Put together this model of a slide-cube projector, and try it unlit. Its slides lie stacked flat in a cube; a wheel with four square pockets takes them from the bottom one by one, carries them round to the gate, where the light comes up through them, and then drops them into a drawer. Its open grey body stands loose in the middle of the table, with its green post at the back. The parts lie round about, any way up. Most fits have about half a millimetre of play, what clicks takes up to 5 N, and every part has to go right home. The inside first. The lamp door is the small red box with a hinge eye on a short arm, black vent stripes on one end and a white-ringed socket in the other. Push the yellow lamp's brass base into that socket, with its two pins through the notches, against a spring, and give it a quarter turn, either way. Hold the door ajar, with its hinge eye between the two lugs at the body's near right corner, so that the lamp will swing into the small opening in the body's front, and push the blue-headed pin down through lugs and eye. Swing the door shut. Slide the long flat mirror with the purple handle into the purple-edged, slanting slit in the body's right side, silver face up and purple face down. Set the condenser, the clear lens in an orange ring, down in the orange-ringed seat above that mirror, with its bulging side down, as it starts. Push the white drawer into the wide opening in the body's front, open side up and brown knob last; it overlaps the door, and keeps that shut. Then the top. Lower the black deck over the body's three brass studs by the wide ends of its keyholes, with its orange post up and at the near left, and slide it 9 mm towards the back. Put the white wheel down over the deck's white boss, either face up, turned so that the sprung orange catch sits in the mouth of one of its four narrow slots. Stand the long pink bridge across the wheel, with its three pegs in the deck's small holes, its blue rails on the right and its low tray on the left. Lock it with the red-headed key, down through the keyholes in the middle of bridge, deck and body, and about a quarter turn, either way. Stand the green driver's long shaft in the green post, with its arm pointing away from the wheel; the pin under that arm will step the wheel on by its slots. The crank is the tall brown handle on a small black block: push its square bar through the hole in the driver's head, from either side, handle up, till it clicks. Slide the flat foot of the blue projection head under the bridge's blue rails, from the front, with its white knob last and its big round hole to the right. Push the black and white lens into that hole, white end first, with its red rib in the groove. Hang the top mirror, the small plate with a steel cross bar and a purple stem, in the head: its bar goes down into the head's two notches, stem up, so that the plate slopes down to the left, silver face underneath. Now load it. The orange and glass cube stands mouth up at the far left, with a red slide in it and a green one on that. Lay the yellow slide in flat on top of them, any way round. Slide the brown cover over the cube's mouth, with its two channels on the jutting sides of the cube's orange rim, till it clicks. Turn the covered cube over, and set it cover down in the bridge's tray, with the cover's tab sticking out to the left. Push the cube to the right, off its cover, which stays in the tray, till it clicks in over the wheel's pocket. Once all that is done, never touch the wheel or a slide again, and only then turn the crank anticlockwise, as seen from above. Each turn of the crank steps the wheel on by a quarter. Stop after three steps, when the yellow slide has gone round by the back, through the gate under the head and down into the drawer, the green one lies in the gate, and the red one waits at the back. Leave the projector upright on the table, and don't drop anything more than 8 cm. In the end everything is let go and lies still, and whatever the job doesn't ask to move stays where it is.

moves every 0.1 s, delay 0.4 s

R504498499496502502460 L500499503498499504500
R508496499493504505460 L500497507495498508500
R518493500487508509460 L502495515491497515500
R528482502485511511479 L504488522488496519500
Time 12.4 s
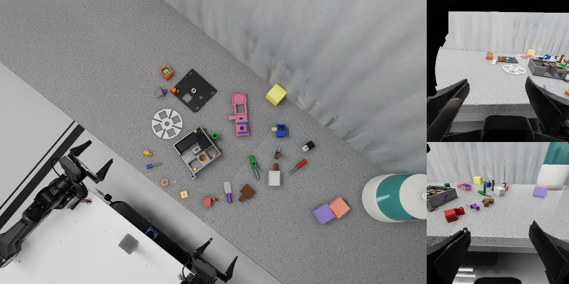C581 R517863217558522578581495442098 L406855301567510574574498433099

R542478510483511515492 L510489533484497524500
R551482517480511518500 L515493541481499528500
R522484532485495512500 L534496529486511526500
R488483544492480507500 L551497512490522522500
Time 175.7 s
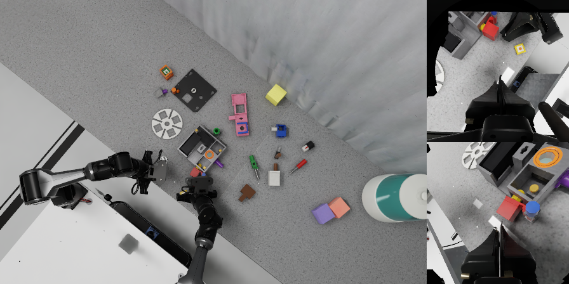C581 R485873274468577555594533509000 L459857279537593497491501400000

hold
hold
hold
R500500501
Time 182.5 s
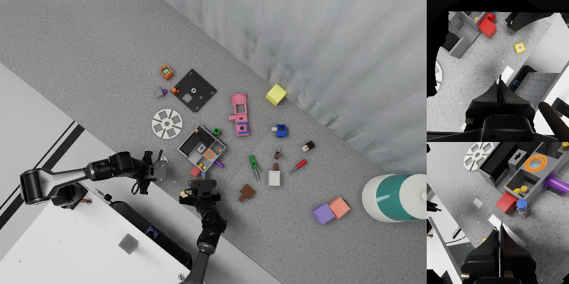C581 R488868271468577555594533509000 L459857279536593497491500400000

R498491495501500499540
R496481491501499498540
R494466480502500496540
R492455473501501495524
R515455478502503493510
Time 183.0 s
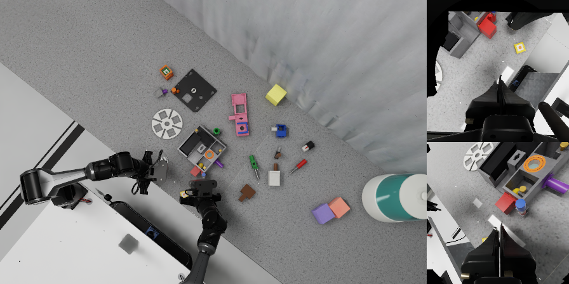C581 R488867271468577555594532510011 L459857279536593497491500400000

R540460487502504492500
R563474499501504492500
R574484506501504493500
R578494510501503493500
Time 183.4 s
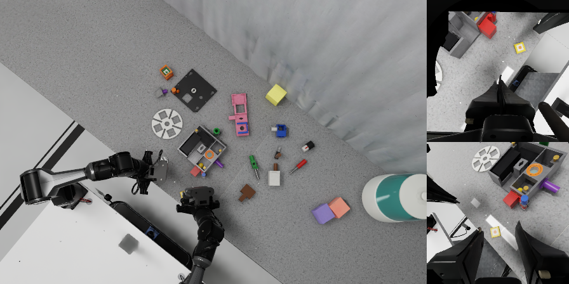C581 R487855263472578556596527511054 L459857279536593497491500400000

R580499511502502494500
R579500511502502494500
R579500511503503494500
R577502512503503493500
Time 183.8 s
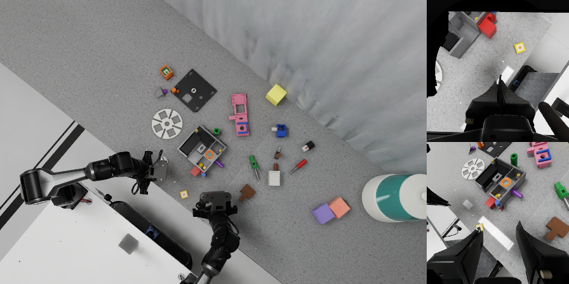C581 R510847262481579558598518506054 L459857279536593497491500400000

R577505513503504493500
R572514520501504492500
R567522526500504492500
R550528532499503492500
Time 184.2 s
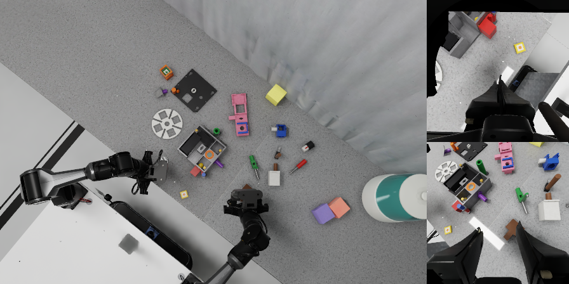C581 R536849264489580559599511504054 L459857279536593497491500400000

R536530536499502492500
R520524531501501494500
R509517525502501495500
R505504516503501496500
